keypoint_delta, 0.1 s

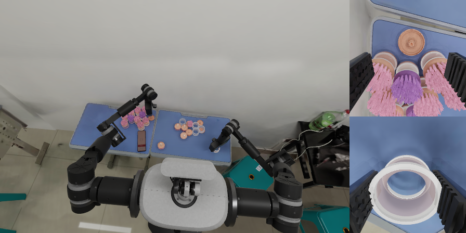R 320 1266 470, -1 100 1, 83 0 55, 47. L -171 1195 739, 0 100 1, 10 1 -100, 67. Camera 1301, 1 87 50, 100 -1 0

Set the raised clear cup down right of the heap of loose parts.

R500515498506500502498500496 L501504498499499505500500496
